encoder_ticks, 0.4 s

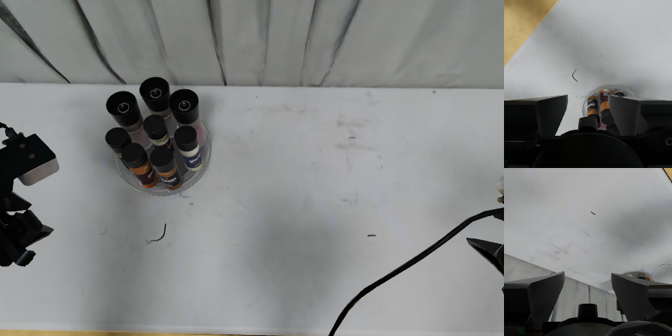R joints -25 81 63 -57 -32 -62, 299 -292 247, 42 38 -82, -66 75 0, 55. L joints 16 89 74 -67 13 56, 299 294 241, 19 -18 -96, 66 75 -1, 50. Camera 149 1 719, 44 2 -90, 3 -100 -1
1761,2967,2765,1401,1689,1340,55,2227,3059,2887,1288,2200,2682,50

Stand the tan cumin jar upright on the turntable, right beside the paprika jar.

1761,2967,2765,1401,1689,1340,56,2250,3031,2875,1276,2195,2682,52
